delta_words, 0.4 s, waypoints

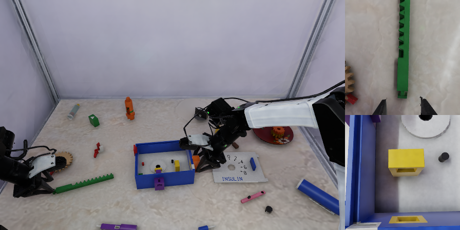R 82 605 475, -56 83 -7, -11 1 99, 54. L -384 613 398, 40 89 23, 36 8 -93, 34. Camera 665, 0 64 77, 100 0 0

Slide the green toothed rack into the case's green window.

R right 0 tipaway 0 close 4 L left 3 up 7 away 2 tipnear 2 cw 4 tipright 9 open 1
